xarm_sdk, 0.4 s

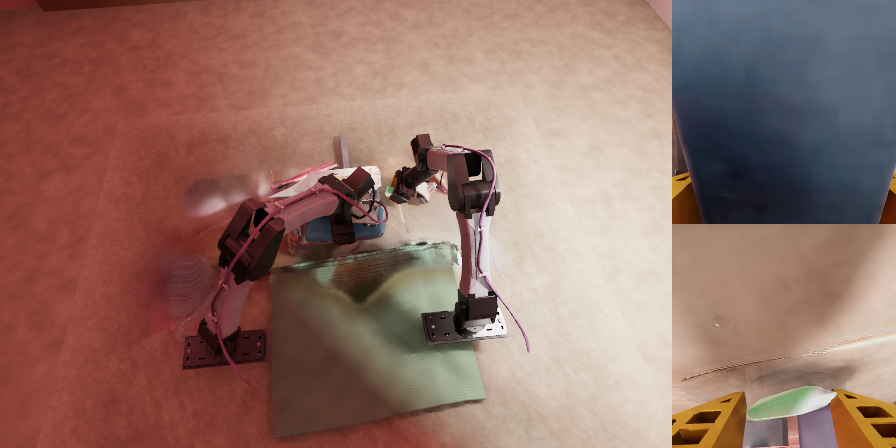R 466 -211 -70, 11 47 -88, -96 29 3, 44. L 312 -27 29, 19 -9 -98, -98 1 -19, 80. Camera -161 27 948, 46 -3 -89, -9 -100 -2
right.set_servo_cartesian([465.8, -211.3, -70.3, 178.1, 28.6, -107.5])
right.set_gripper_position(404)
left.set_servo_cartesian([312.2, -27.1, 28.6, -169.2, -4.9, -91.7])
left.set_gripper_position(735)

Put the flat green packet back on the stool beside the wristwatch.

right.set_servo_cartesian([470.8, -216.8, -42.6, 180.2, 29.1, -106.2])
right.set_gripper_position(168)
left.set_servo_cartesian([310.7, -25.9, 30.6, -169.3, -4.5, -90.9])
left.set_gripper_position(547)
